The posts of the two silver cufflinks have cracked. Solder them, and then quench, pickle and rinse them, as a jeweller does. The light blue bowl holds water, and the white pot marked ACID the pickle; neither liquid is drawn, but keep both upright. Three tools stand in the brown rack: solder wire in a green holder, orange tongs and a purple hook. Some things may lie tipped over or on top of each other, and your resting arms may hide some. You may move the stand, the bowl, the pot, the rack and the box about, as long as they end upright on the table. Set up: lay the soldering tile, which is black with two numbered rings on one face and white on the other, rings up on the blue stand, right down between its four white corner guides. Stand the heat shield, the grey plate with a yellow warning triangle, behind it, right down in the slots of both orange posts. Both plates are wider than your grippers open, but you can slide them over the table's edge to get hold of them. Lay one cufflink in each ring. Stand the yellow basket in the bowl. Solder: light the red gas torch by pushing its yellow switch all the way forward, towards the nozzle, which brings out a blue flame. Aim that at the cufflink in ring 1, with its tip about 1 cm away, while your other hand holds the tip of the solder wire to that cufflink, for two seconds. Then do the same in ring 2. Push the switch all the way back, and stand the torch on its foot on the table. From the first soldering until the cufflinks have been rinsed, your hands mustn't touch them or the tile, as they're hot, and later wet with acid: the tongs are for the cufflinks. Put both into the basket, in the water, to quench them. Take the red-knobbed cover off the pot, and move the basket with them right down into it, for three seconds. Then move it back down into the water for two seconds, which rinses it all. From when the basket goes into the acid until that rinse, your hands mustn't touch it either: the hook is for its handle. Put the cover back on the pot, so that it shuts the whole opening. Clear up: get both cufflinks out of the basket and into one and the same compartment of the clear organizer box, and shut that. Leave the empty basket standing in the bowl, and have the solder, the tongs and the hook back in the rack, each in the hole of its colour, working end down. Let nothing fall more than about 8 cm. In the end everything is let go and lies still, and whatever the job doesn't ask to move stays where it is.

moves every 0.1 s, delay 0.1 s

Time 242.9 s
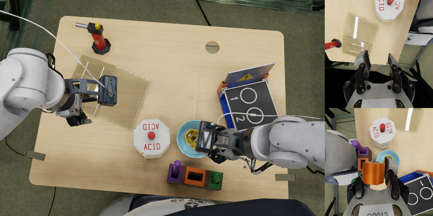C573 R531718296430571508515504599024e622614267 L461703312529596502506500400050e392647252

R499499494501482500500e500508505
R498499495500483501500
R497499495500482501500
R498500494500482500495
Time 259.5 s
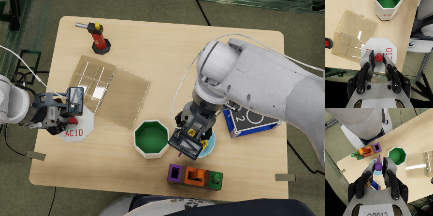C573 R520702293470583453417501556018e575599274 L448717310552585504507500400021e388639238

R510504516501519498490e492492492
R510504513501518497490
R509502507500518497490
R507501503500518498490
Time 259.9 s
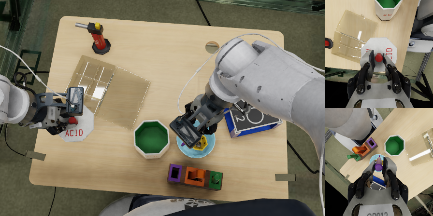C573 R522704300459584464436502577018e574596271 L448717310552585504507500400021e388639238

R506500498501518498490
R506500495501518498490
R506500493500518498490e502486484
R506500493500518498490e506487485
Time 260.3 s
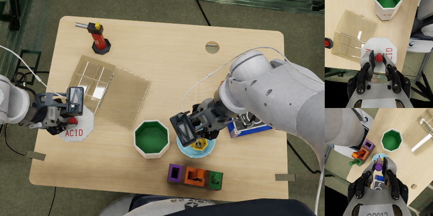C573 R524704300453585477460503591018e571591265 L448717310552585504507500400021e388639238

R504498493500518499490
R504498493500518499490
R506500493501518498490
R506500493501518498490e508489485
